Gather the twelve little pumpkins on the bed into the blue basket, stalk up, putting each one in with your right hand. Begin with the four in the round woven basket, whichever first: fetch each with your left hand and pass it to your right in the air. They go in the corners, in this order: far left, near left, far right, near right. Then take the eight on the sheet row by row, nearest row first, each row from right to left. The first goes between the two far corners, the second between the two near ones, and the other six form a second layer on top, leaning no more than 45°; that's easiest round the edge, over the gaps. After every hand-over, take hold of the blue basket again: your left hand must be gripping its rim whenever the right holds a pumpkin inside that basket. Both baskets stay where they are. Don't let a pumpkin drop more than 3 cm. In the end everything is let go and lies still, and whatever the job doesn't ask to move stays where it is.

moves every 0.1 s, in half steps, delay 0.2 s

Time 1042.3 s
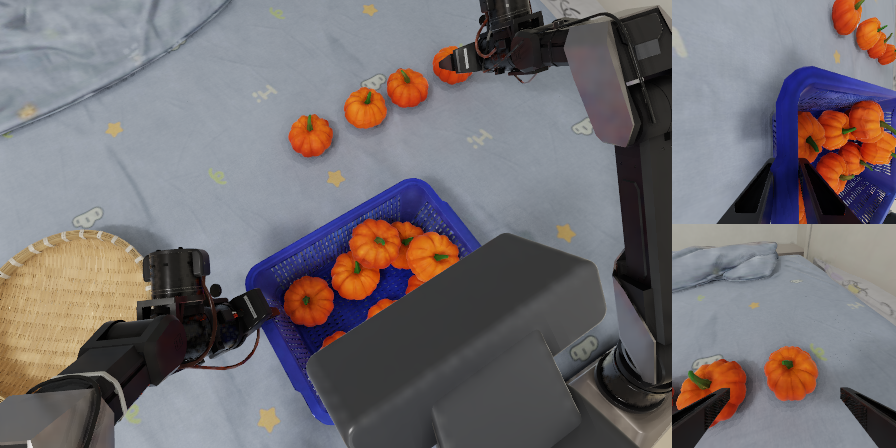C568 R563665404482579559596501528093 L477665283547584527573446542017

hold
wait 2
R499522516
R502544532
R500566538
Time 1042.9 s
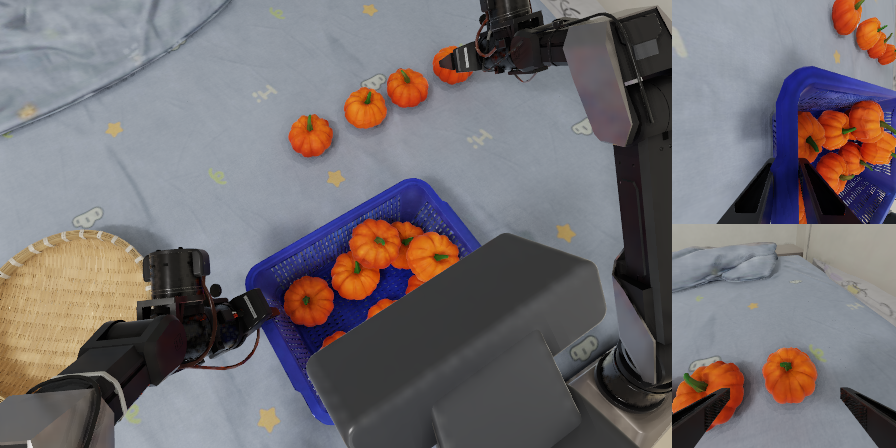C568 R564665405482579559596500528093 L477665283547584527573446542017

R500576538
R497568528
R496558521
R494542513
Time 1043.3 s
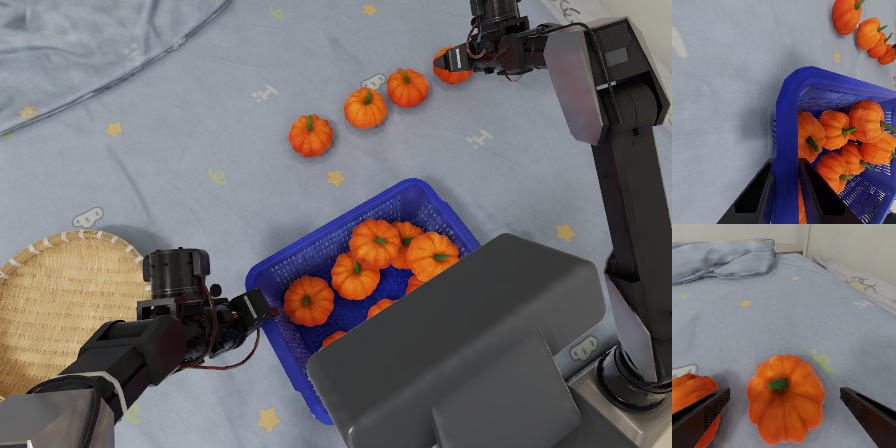C568 R563674413483578560596500528093 L477665283547584527573446542017

R494528510
R495514504
R497506501
R498500499499500502460
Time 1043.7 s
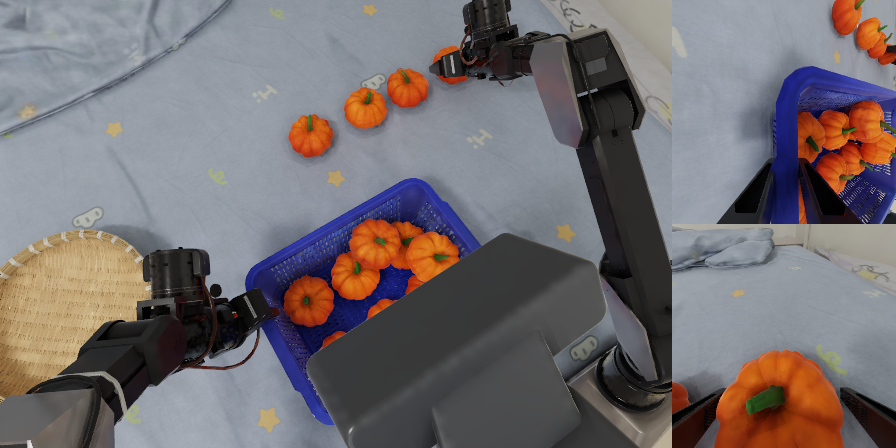C568 R563681416483579559596500528093 L477665283547584527573446542017

R498500499499500502460
R498500499500500500460
R496500500500498500460
R497500498500500500460
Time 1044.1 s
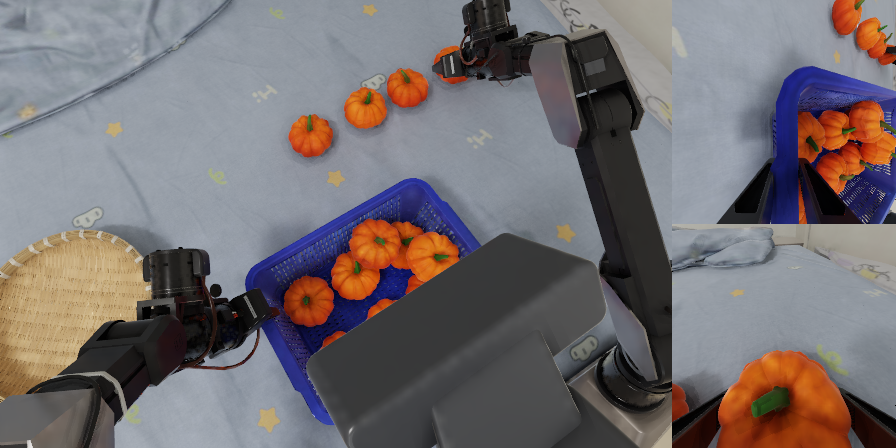C568 R563681416483579559596500528079 L477665283547584527573446542017

R497500498500500500460
R499484490
R503470480
R505446473
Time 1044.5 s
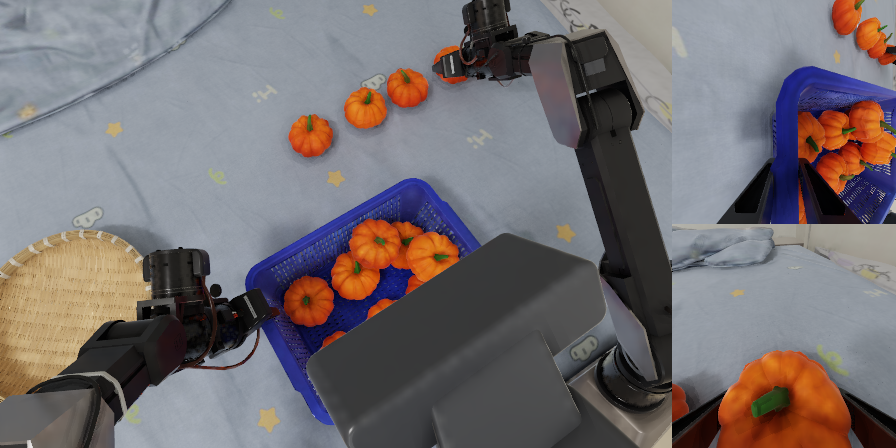C568 R563681416483579559596500528078 L477665283547584527573446542017

R505426468
R508416465
R509414466
R504442479
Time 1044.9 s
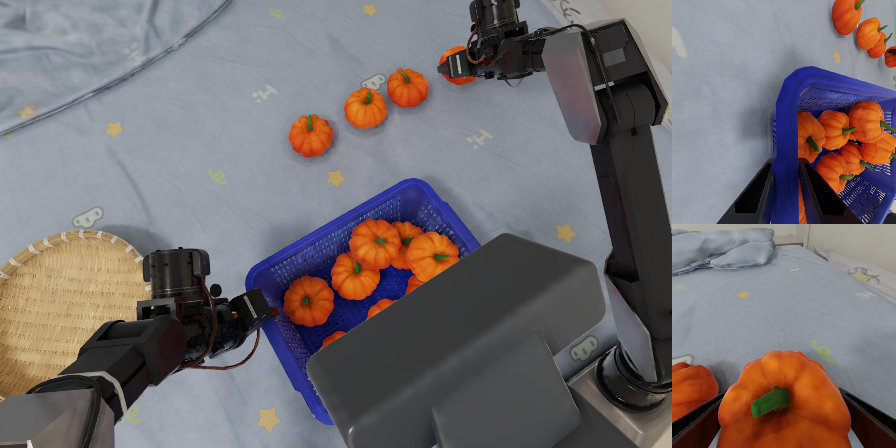C568 R564674409483580558596500528078 L477665283547584527573446542017

R500470493
R500494496
R500502496
hold
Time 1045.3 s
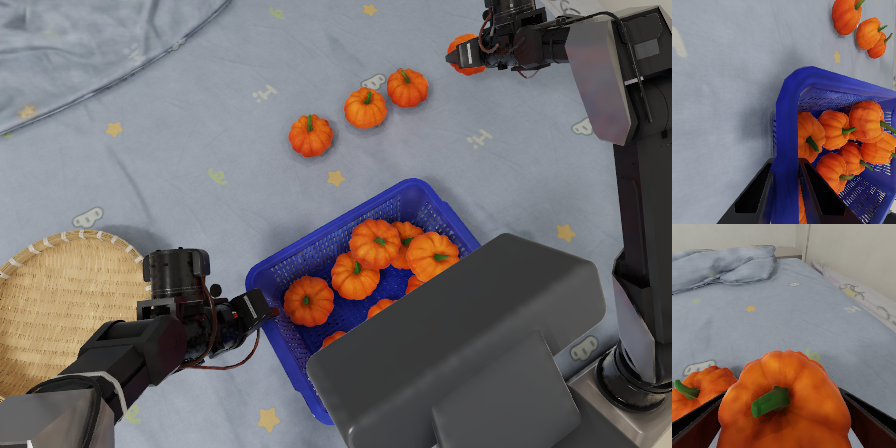C568 R565664407483578560596500528078 L477665283547584527573446542017

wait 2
R494496475
R488492450
R481484435
R474476432
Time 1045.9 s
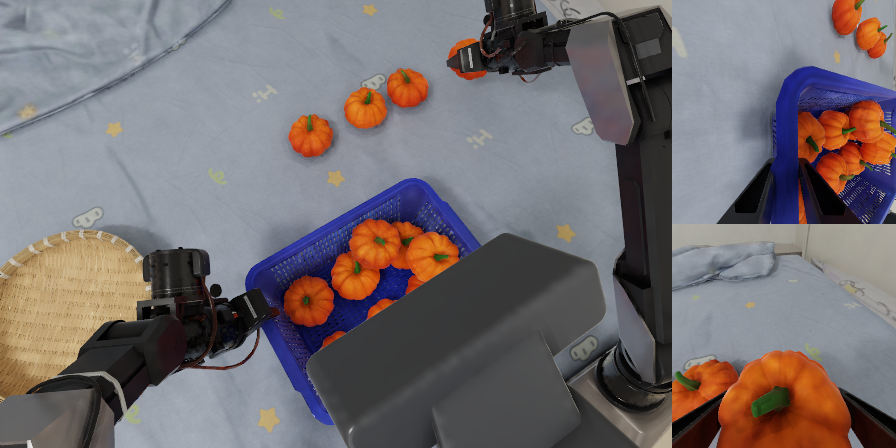C568 R566666402484580558596500528078 L477665283547584527573446542017

R475474430499498502490
R477476430
R476476431
R476478429
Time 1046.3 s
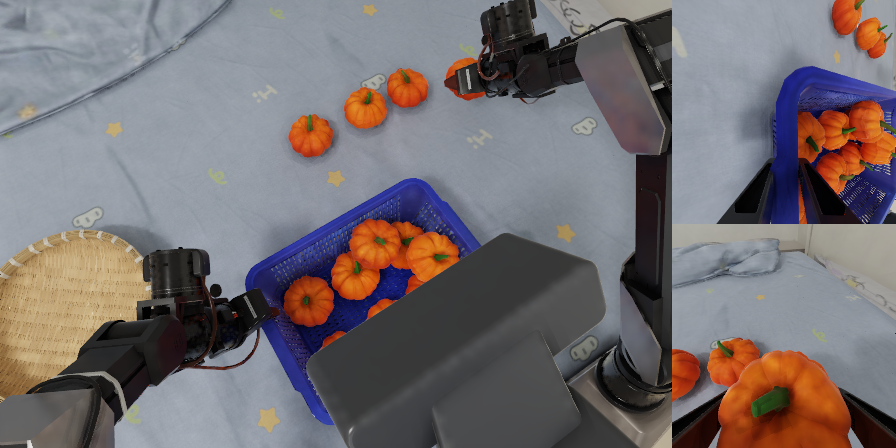C568 R563663390483580558596500528078 L477665283547584527573446542017

R476478429500500500490
R477478430
R476478431499498502490
R477480430
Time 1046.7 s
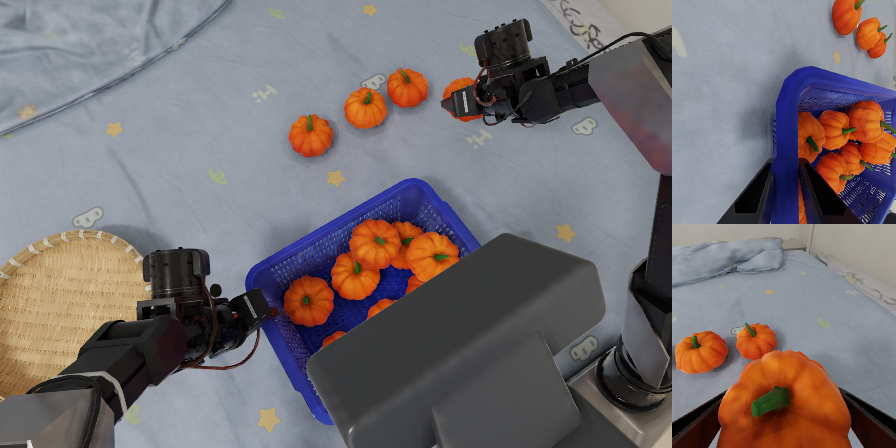C568 R558660375484581557596500527078 L477665283547584527573446542017

R477478430
R477480430499498502490
R476480431
R477480430500498500490
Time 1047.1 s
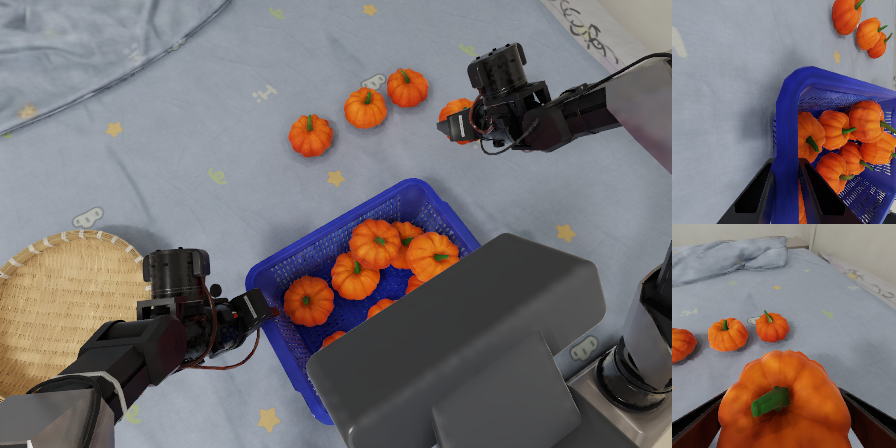C568 R555658364484581556596500527078 L477665283547584527573446542017

R478480428
R478480428497498501490
R478482428
R477482430
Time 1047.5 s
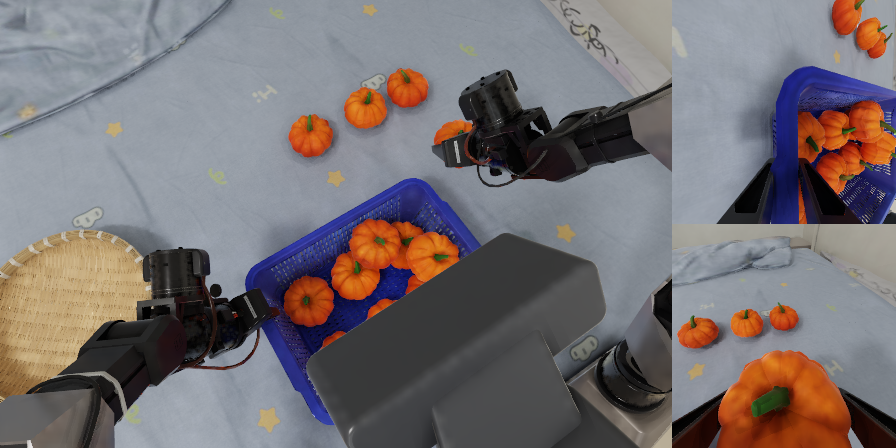C568 R552655351484582555596500527078 L477665283547584527573446542017

R478484428
R478484428497498501490
R478484428
R477484430
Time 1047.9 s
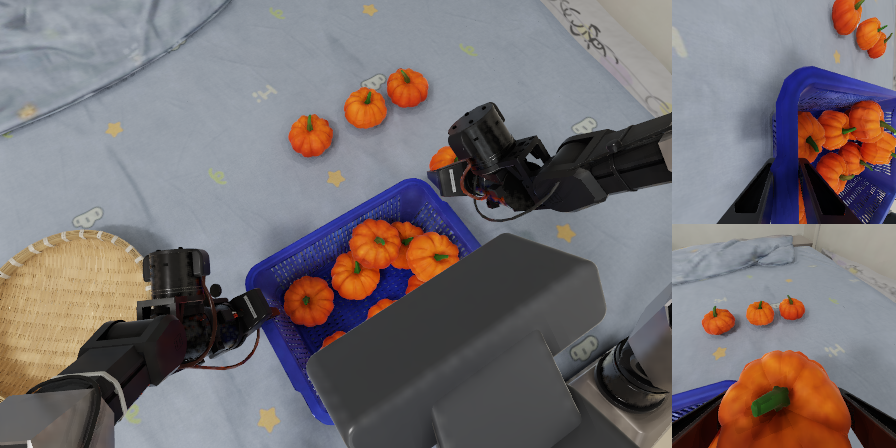C568 R548653337485582555596500527078 L477665283547584527573446542017

R477484430497496501490
R478484428
R477484430
R475484430
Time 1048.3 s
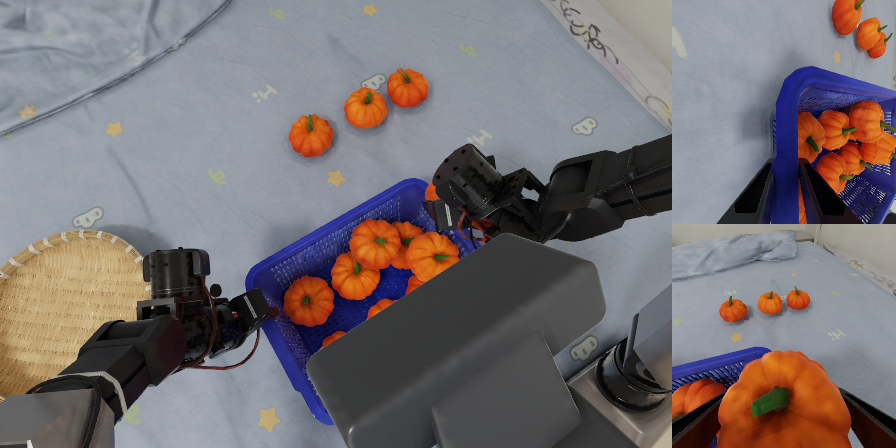C568 R545650322486584553597499526078 L477665283547584527573446542017

R475488430497496501490
R476490429497496501490
R476496429
R476502429498494499490
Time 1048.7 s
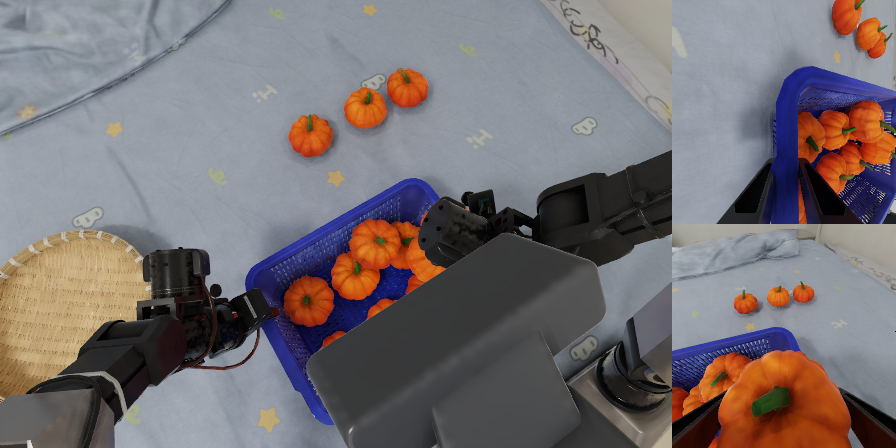C568 R542648310486584552597501526078 L477665283547584527573446542017

R476512429497494498490
R477518430
R480532436
R482544442
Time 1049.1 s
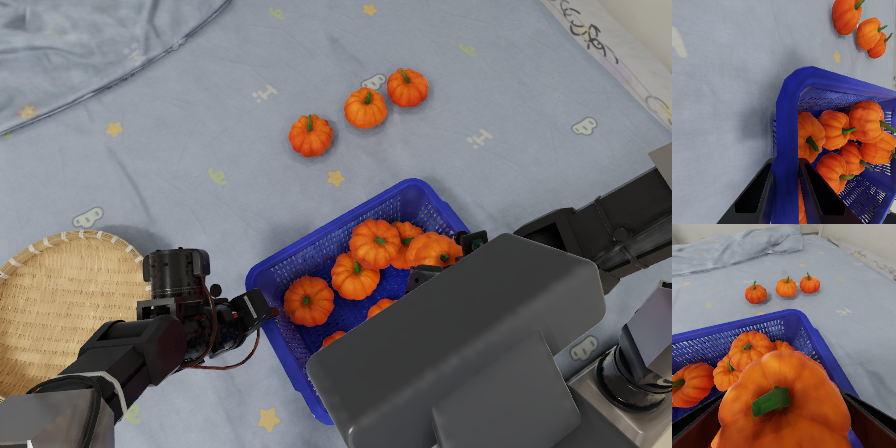C568 R537649295485585550597502526078 L477665283547584527573446542017

R488554458498496496490
R495554474
R499546483
R502528489
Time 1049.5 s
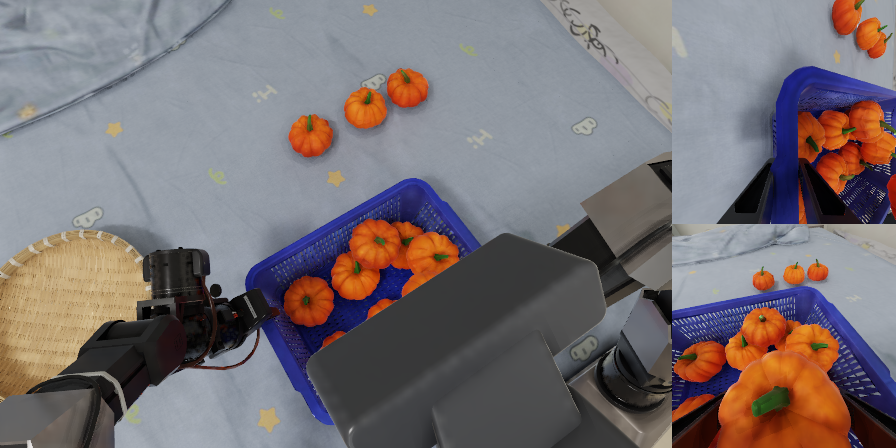C568 R534656288484585550596502527078 L477665283547584527573446542017

R501524494
R501522498
R503524499
R503522499
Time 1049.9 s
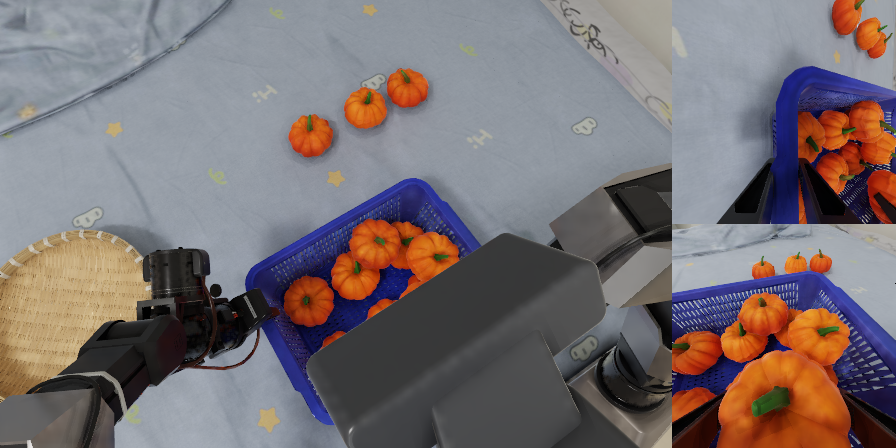C568 R534662286484586549596502528078 L477665283547584527573446542017

R503518499
R503518499
R503518499
R503516499
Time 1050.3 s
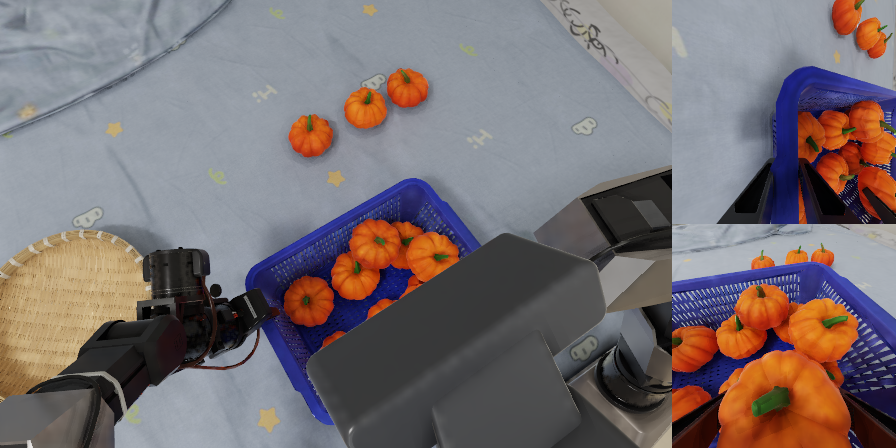C568 R534665286484586549596502528078 L477665283547584527573446542017

R503510499501500498514
R501504498500500500511
R500502500500500500508
hold
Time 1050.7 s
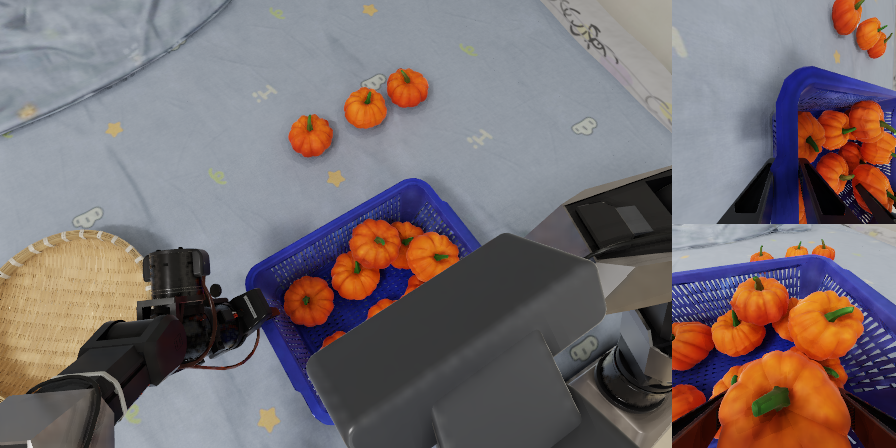C568 R534668285485586549596501528083 L477665283547584527573446542017

hold
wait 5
R500478500
R500456500
R494438513500498504500
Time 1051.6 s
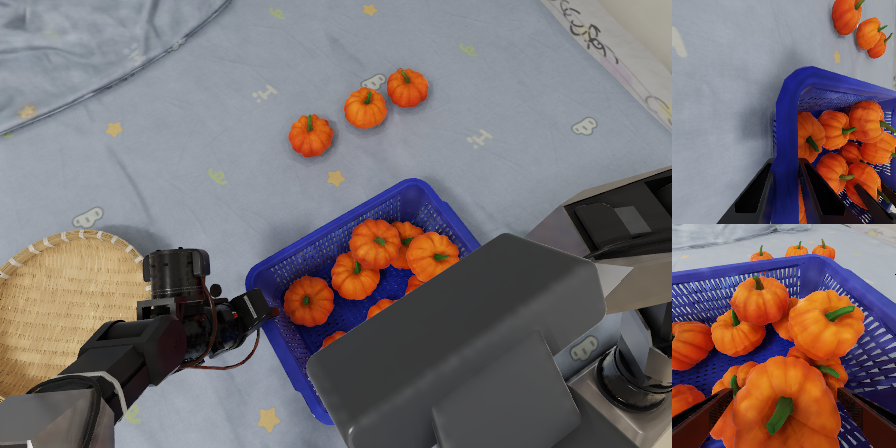C568 R535668286485586549596500528088 L477665283547584527573446542017

R491432525502494508500
R495444546504492509500
R497458562504490509500
R502472574504492509500
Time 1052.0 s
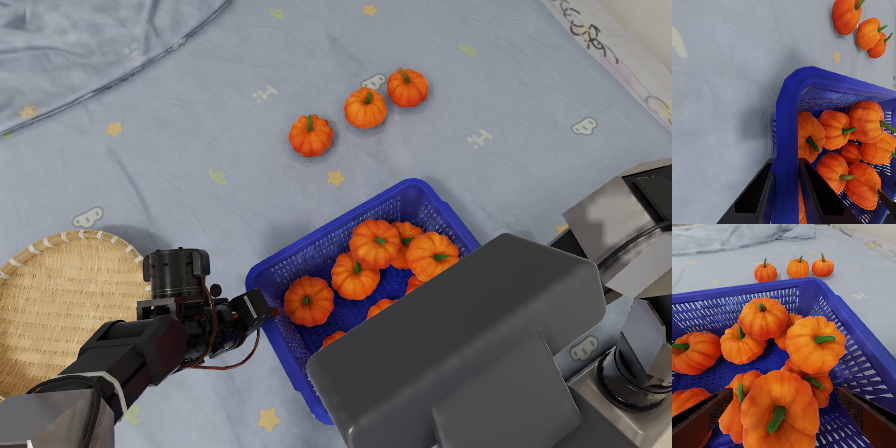C568 R535658289483585550594499533088 L477665283547584527573446542017

R505480576504494509500
R508488575505492510506
R508490575506490509506
R509494576505492508500
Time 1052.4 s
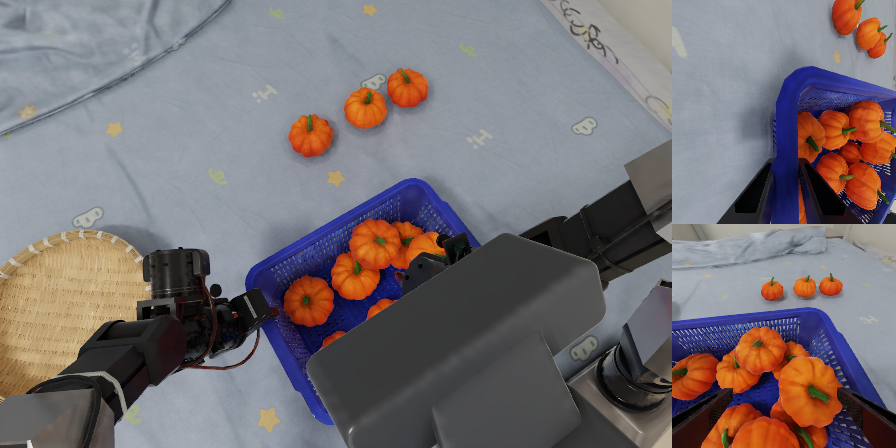C568 R534654304474582550590502544090 L477665283547584527573446542017

R508496575506492509500
R509498576507490507500
R509500576506490506500
R509500576506490506500
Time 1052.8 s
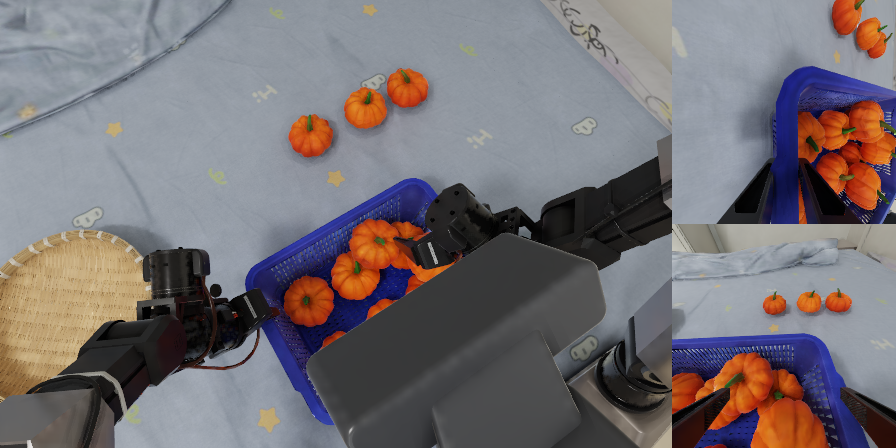C568 R534653316466580550586504552093 L477665283547584527573446542017

R508502575507488507500
R507504577507488507500
R507506577507488504500
R507504577507488504500
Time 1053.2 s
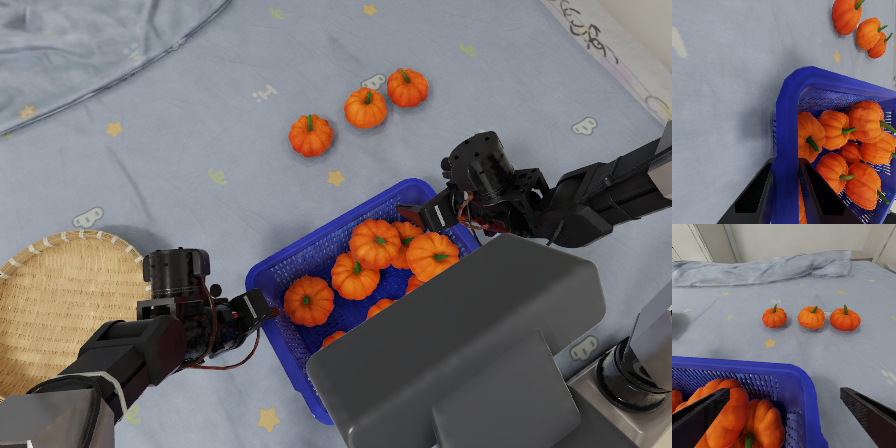C568 R535653332455575549578506563093 L477665283547584527573446542017

R504502578506488506500
R506504579506488506500
R505504580507488504500
R506506579507488504500
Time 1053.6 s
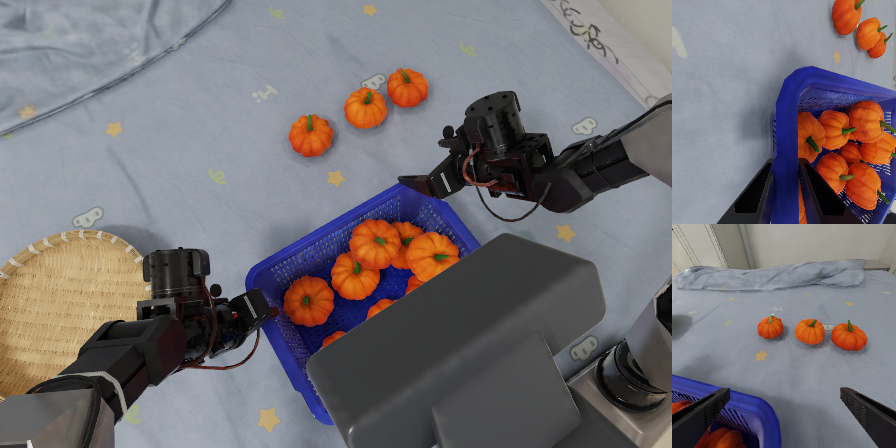C568 R535654344448572546571506570093 L477665283547584527573446542017

R504506578506486506500
R505508576504486505500
R506508579504488505500
R506508579507488504500
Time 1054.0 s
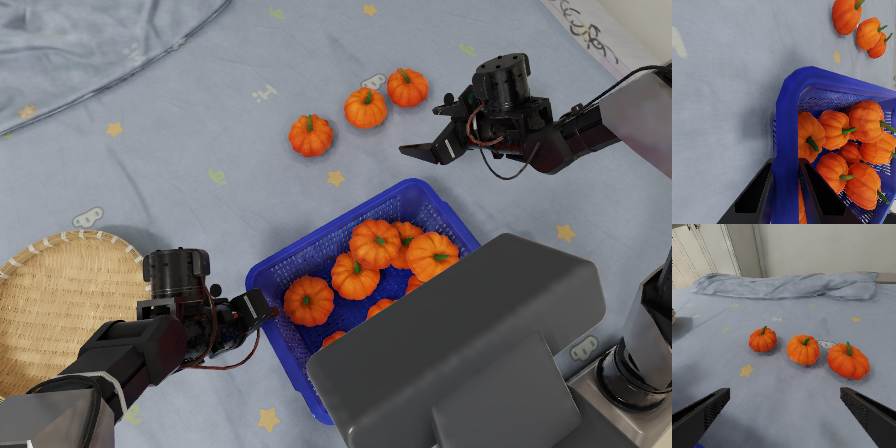C568 R536654359439567543562505579093 L477665283547584527573446542017

R504510578507488504500
R503512575504486505500
R505512576504486505500
R506512579504488505500
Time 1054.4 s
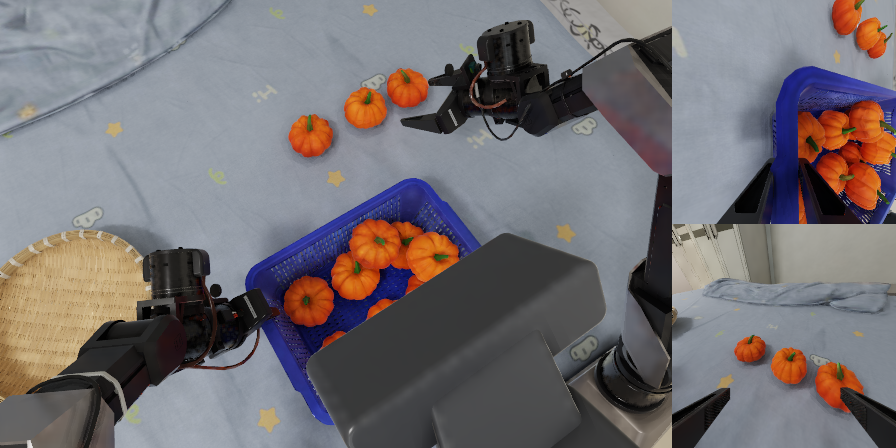C568 R536654373432562540553503585093 L477665283547584527573446542017

R504514578504488505500
R503512549502494501500
R503514542502496501500
R499510539502492504500
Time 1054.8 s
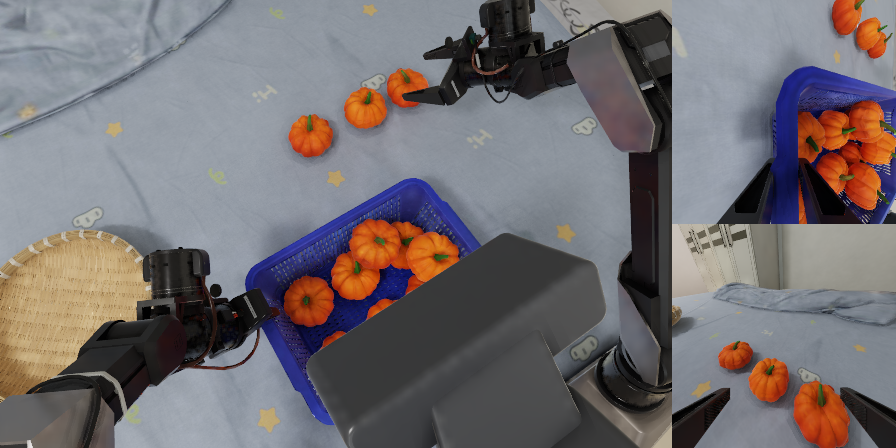C568 R537655387427559535545502590093 L477665283547584527573446542017

R501508545503492502500
R503512530
R500512523502498501500
R499512521501496503500
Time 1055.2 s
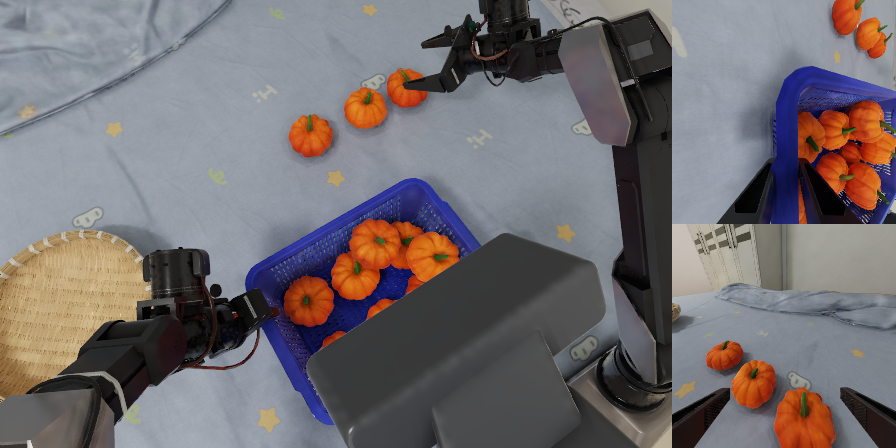C568 R537657395425558533540501591093 L477665283547584527573446542017

R502512520
R501512517500498500500
R499510513502496501500
R499508513
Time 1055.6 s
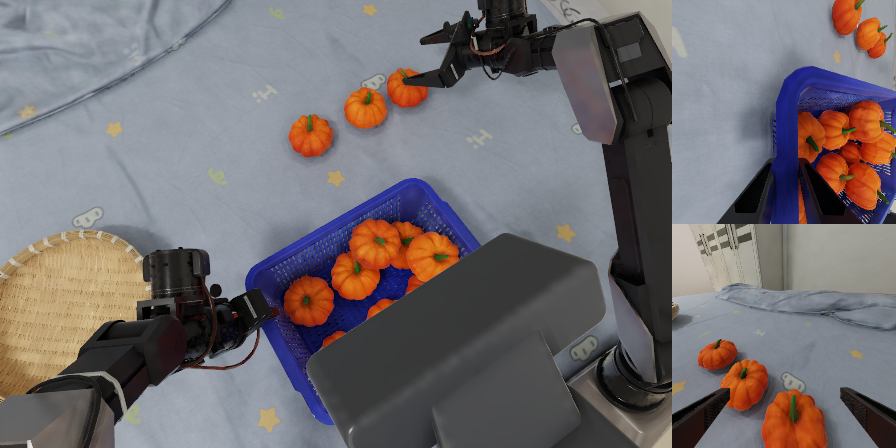C568 R537659398424557531539501592093 L477665283547584527573446542017

R501510514502498501500
R500508512
R500504507
hold
